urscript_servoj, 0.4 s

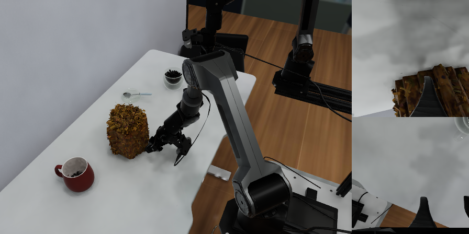R joints 15 105 -61 -1 54 -14, 322 -239 203, 0 1 -100, 46 -89 -1, 52. L joints -42 143 -68 90 37 53, 377 112 39, 58 21 -78, -7 98 21, 46. Camera 39 618 780, 31 -64 -71, -90 -43 0
servoj([0.2547, 1.8266, -1.0625, -0.0220, 0.9461, -0.2378]) # right
rq_move(123) # right
servoj([-0.7289, 2.5021, -1.1870, 1.5727, 0.6442, 0.9203]) # left
rq_move(137) # left

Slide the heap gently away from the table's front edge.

rq_move(121) # right
servoj([-0.8028, 2.3636, -1.0306, 1.5623, 0.6789, 0.8612]) # left
rq_move(136) # left
